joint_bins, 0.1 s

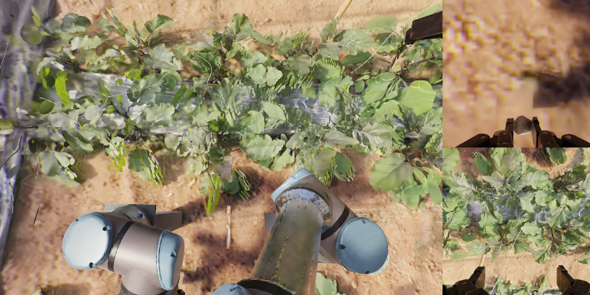R joints 45 -128 111 -95 -71 -42, 369 -358 1133, 48 -1 -88, -2 100 -2, 88. L joints 256 19 98 -207 -90 -13, -344 249 127, 0 -1 -100, -1 -100 1, 24. Camera 75 3 1470, 25 1 -97, 2 -100 -1

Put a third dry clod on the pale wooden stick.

128 128 128 128 128 128 255 134 129 126 128 128 134 1
